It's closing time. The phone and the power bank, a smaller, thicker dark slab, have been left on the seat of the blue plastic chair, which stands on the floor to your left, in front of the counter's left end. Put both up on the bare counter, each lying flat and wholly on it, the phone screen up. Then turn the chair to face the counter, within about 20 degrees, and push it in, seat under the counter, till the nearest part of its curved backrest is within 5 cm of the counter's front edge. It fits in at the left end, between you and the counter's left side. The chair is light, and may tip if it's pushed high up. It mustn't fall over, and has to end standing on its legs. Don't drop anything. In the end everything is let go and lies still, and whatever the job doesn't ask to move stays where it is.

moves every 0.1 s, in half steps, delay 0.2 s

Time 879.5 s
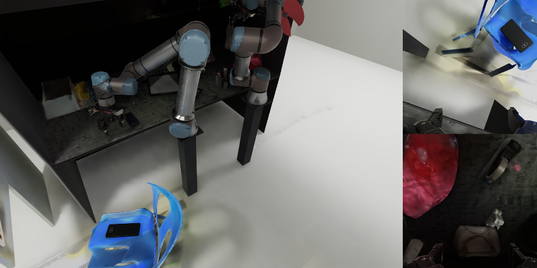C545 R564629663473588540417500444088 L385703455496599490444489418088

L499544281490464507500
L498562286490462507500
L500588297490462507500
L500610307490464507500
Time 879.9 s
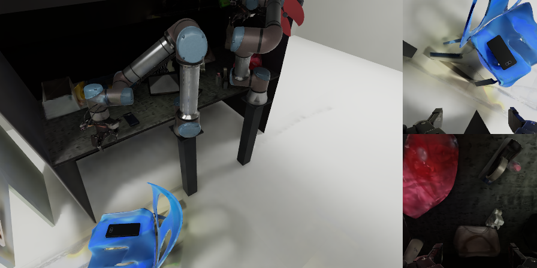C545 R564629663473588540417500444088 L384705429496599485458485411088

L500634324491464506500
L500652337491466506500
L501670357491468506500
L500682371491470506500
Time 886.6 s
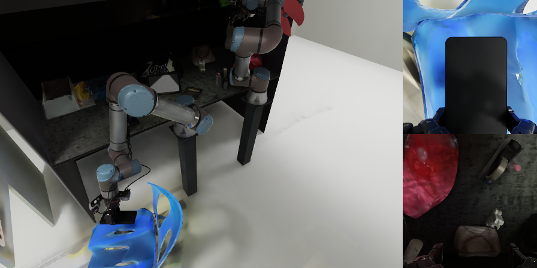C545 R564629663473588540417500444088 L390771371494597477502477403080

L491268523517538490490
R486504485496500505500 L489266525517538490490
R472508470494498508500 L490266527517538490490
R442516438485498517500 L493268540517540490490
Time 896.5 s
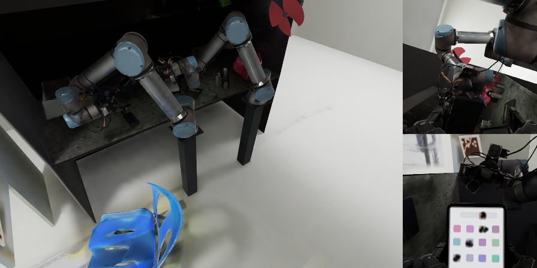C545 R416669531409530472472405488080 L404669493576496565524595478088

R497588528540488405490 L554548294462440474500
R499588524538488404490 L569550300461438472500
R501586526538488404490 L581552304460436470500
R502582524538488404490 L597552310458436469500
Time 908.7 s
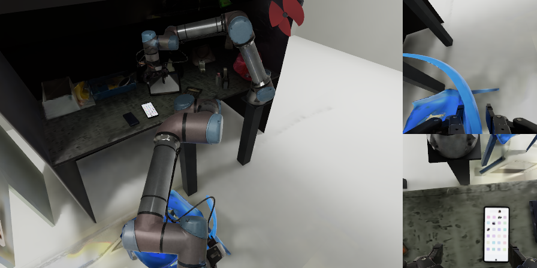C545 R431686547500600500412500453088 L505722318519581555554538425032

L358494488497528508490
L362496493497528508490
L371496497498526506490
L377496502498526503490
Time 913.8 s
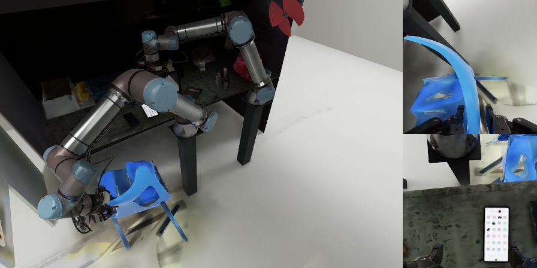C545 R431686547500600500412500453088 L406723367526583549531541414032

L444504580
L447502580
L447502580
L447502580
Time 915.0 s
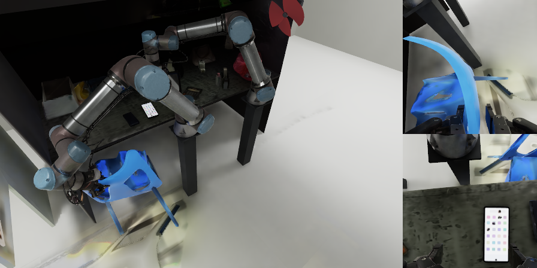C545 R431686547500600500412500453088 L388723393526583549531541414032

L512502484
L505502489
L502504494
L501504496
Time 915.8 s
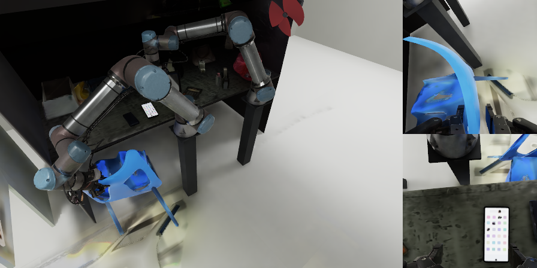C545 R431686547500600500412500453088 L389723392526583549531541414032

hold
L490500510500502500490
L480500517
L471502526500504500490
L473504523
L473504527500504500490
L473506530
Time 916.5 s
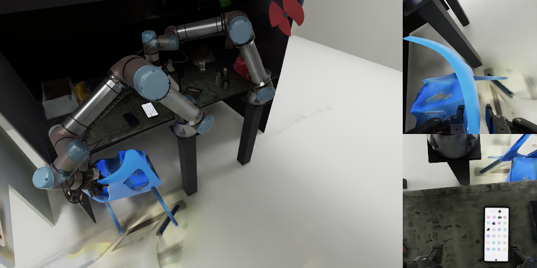C545 R431686547500600500412500453088 L387723393526583549531541414032

L471506533501506498490
L471506536
L470506538
L470506540503504500490
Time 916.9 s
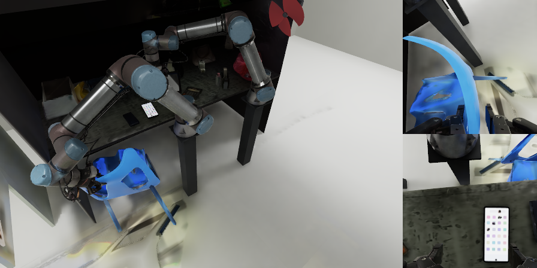C545 R431686547500600500412500453088 L383724396527583548529541413031

L470506540502504501490
L472506539
L475506541
L475506544
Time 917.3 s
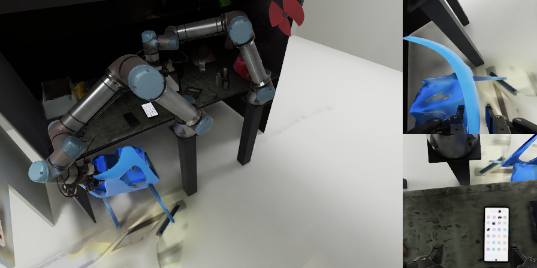C545 R431686547500600500412500453088 L380724400528583548528541413031

L474504553
L469504559
L472502562
L500500500
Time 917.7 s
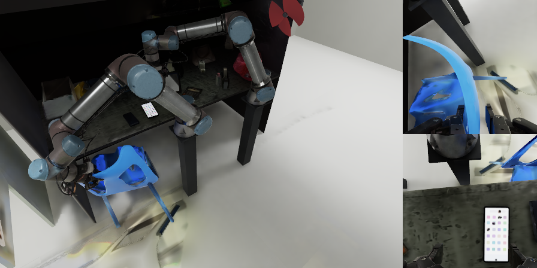C545 R431686547500600500412500453088 L378725403528583548527541413031

hold
L505500489
L505500486
L505500489
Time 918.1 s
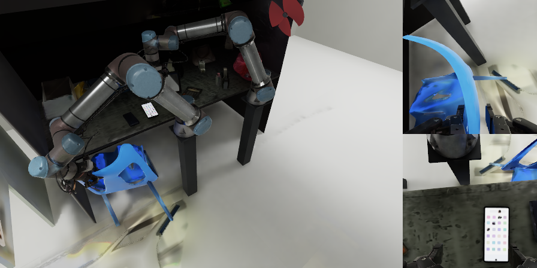C545 R431686547500600500412500453088 L377725405528583548527541413031

L502500494
hold
hold
hold
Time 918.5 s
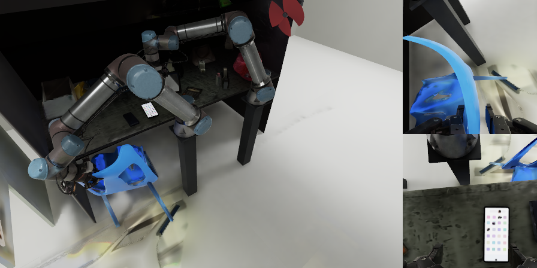C545 R431686547500600500412500453088 L377725403528583548527541413031

hold
L495500511
L487500521
L480502530
L474502538
L471500543
L466502550
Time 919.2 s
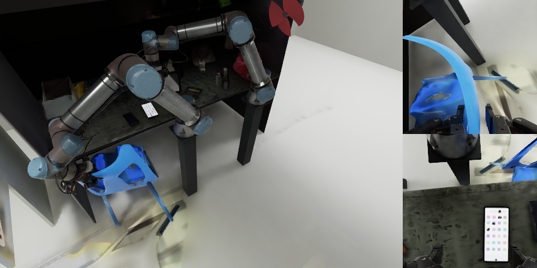C545 R431686547500600500412500453088 L377725404528583548527541413031

L468500551
L468500551
L461502556
L463504554
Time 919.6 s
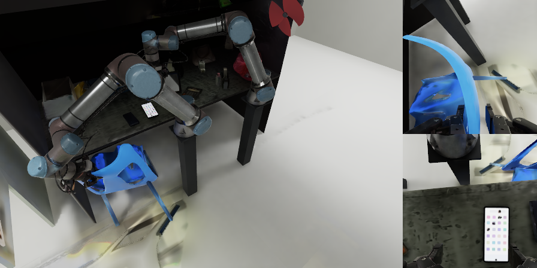C545 R431686547500600500412500453088 L375725406529583548527541413031

L472502542
L476502537
L473504540
L474504538
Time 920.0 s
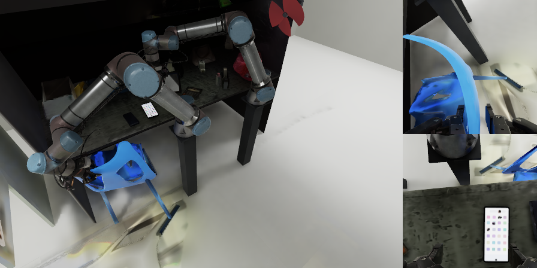C545 R431686547500600500412500453088 L372725410529583548527541413031

L482504529
L483504527
L483504530
L484502528
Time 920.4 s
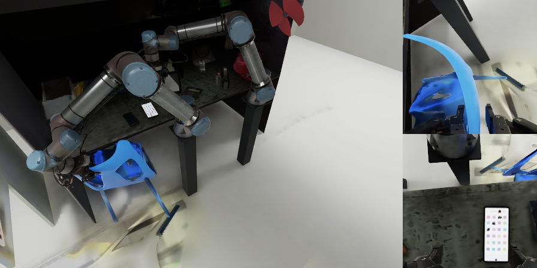C545 R431686547500600500412500453088 L370725413528583548527541413031

L484502528
L483504530
L483504530
L488502523
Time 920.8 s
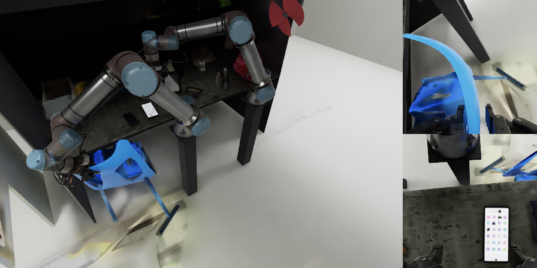C545 R431686547500600500412500453088 L369725414528583548527541413031

L490502517
L489500519
L490500517
L493500517
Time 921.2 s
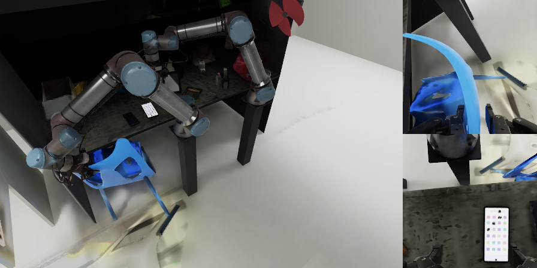C545 R431686547500600500412500453088 L368726416528583548527541413031

L494502515
L495502514
L493500512
L493500512
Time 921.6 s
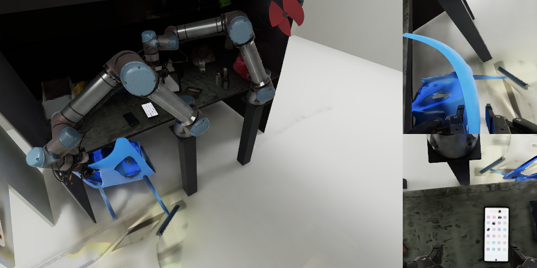C545 R431686547500600500412500453088 L367726417528583548527541413031

L492498514
L492498514
L492498514
L495500511
L497502508
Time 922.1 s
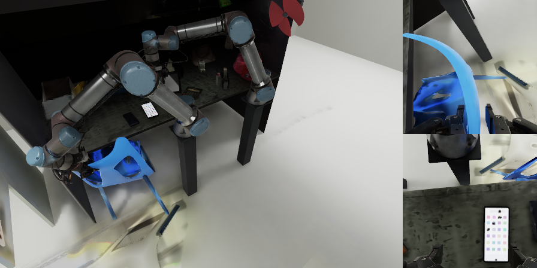C545 R431686547500600500412500453088 L366726418528583548527541413031

L498502506
L500500500
hold
L501498498
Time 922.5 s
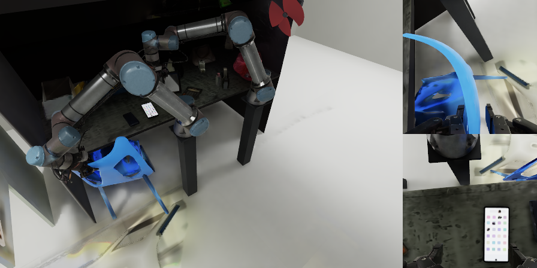C545 R431686547500600500412500453088 L366726419528583548527541413031

L502496497
L502496497
L502498497
L501498496
L501498496
L500498497
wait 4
L500500503
L504500505500496500490
L506500512500492500490
L510500517500490500490
L512500524500486500490
L513500527500486500490
L513500529500486500490
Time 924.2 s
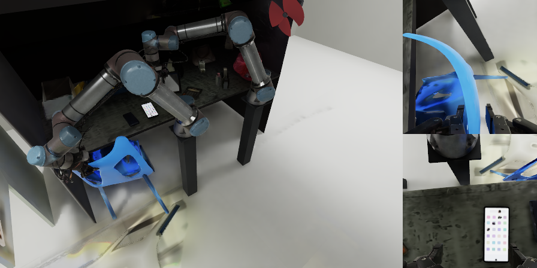C545 R431686547500600500412500453088 L366725419527583549529541413032

L514502532500488500490
L514502532500490500490
L514502532500492500490
L514502532501492498490
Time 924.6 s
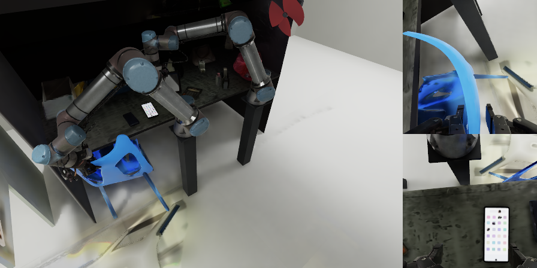C545 R431686547500600500412500453088 L368726422524583550533541415032

L515500533501492498490
L515500533501492498490
L515502533501492498490
L515502533500494500490
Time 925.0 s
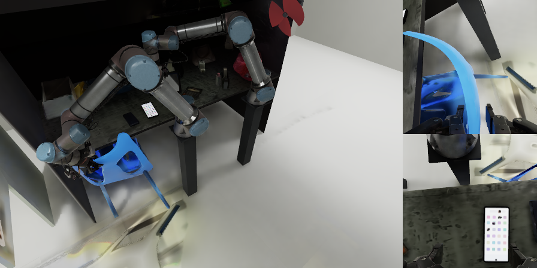C545 R431686547500600500412500453088 L369726426523583550536541416032

L515502533500494500490
L515502531
L513502529501494498490
L509502524
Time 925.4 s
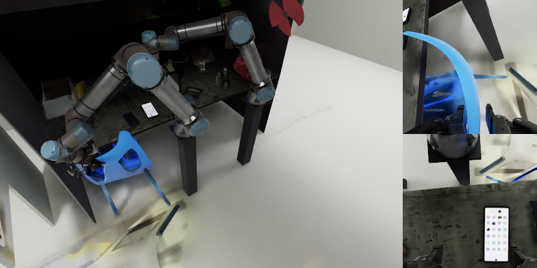C545 R431686547500600500412500453088 L371726429521583551538541417032

L507502520
L507502515
L505502511
L504502508
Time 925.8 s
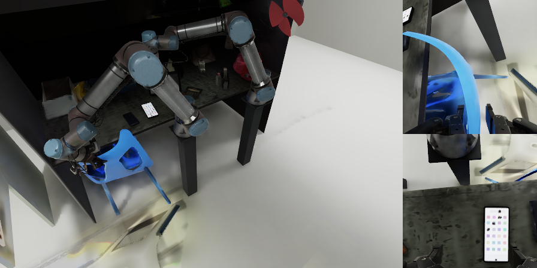C545 R431686547500600500412500453088 L372726431520583551540541418032

L502502507
L504502505
L504502505
L504502505
L504502505
L504502505498500499490
L504502505497500498490
L504502505491502496490
L503502502488504493490
L503502502486504492490
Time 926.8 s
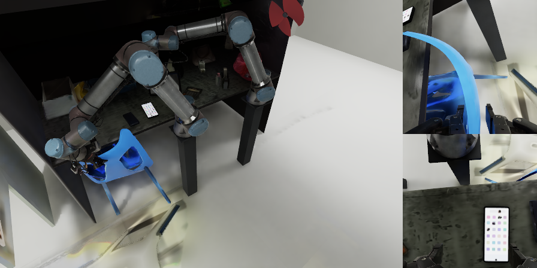C545 R431686547500600500412500453088 L372726432520584551540540418032

L503502502486504492490
L503502502489504495490
L503502502491504496490
L503502502495502496531
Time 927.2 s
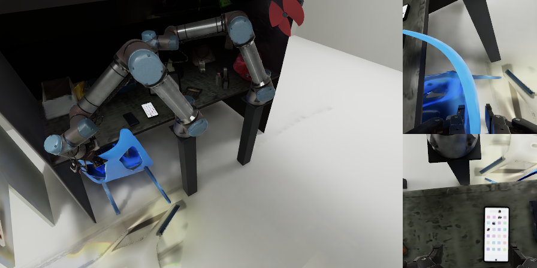C545 R431686547500600500412500453088 L372726432523586546540535415030

L503500502497502498531
L502500504498500499531
L502500504498500499531
L503502502498500499519
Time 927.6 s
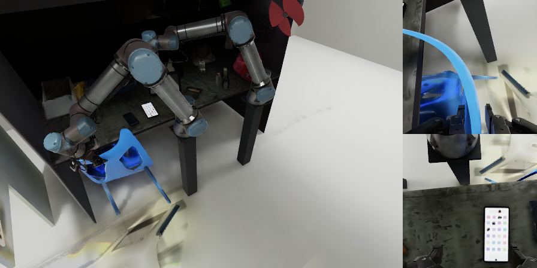C545 R431686547500600500412500453088 L372726432525587544540532414036

hold
hold
hold
hold
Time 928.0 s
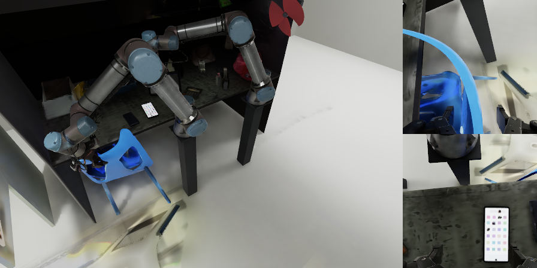C545 R431686547500600500412500453088 L373726432525587543540531414061

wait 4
L495484494500500500506
L491470486500500500506
L483442473500500500518
L476416458500500500518
L484384451500500500522
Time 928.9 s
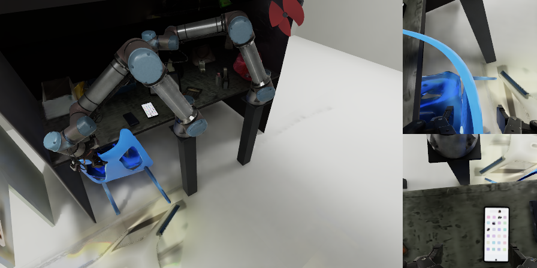C545 R431686547500600500412500453088 L372725432525587543540531414063

L493358445500500500521
L514350451500500500511
L531350458500500500509
L540366470
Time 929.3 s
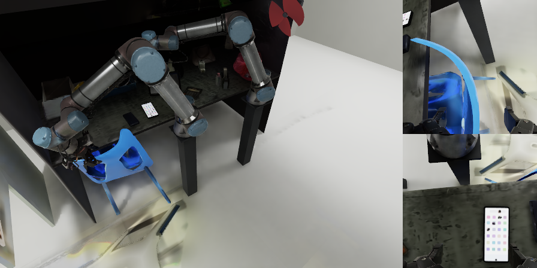C545 R431686547500600500412500453088 L370713427525587543540531414083

L542382476
L537408483
L529428487
L520452490
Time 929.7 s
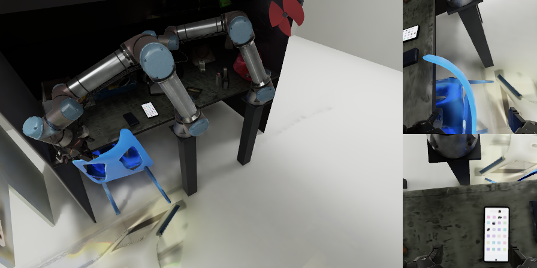C545 R431686547500600500412500453088 L374697423526587543540531414088

L512470494
L507484498
L504492498
L501494498
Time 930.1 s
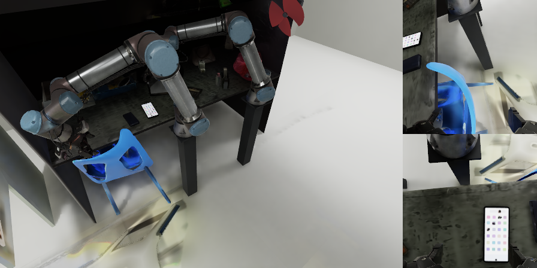C545 R431686547500600500412500453088 L377690421526587543540531414088

hold
hold
hold
hold
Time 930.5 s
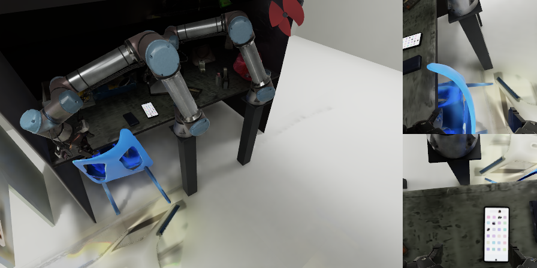C545 R431686547500600500412500453088 L378689421525587543540531414088

hold
hold
hold
hold
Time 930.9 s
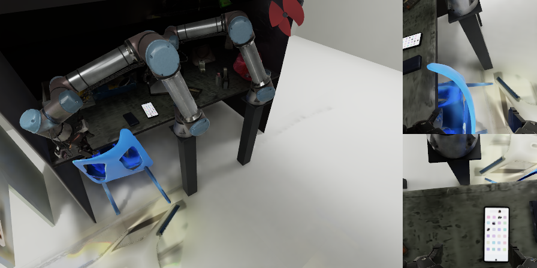C545 R431686547500600500412500453088 L378689421525587543540531414088

hold
hold
hold
hold
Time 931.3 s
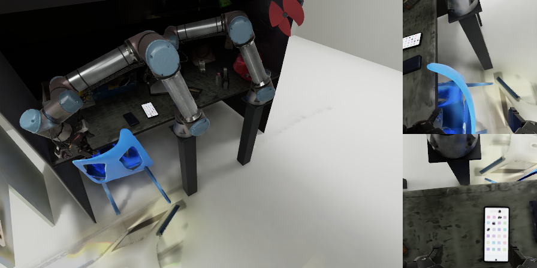C545 R431686547500600500412500453088 L377689421525587543540531414088

hold
hold
hold
hold
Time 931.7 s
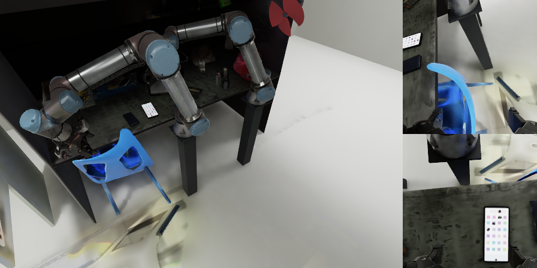C545 R431686547500600500412500453088 L377689421525587543540531414088

done
